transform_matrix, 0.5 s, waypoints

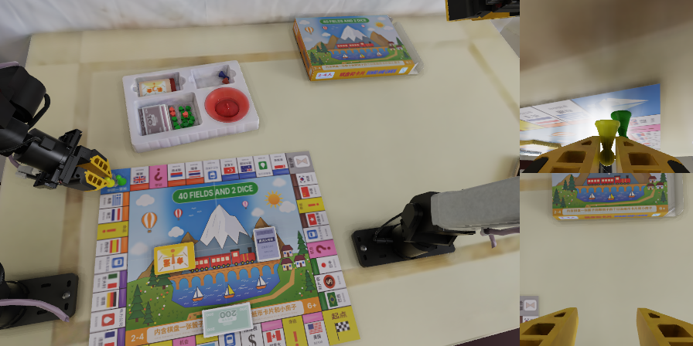R 279 -400 301, 46 -1 -89, -1 -100 1, 37. L 196 211 35, -14 -58 -80, 95 -30 5, 8. Camera -78 6 558, 43 -16 -89, -16 -98 10
right matrix: 0.889 -0.005 0.457 0.279 0.000 -1.000 -0.012 -0.400 0.457 0.010 -0.889 0.301; gripper: 0.037
left matrix: 0.270 0.952 -0.143 0.196 0.758 -0.302 -0.578 0.211 -0.593 0.047 -0.804 0.035; gripper: 0.008

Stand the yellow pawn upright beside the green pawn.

right matrix: 0.889 -0.005 0.458 0.279 0.000 -1.000 -0.012 -0.400 0.458 0.010 -0.889 0.301
left matrix: 0.246 0.953 -0.175 0.194 0.763 -0.302 -0.572 0.211 -0.598 0.007 -0.801 0.026; gripper: 0.003
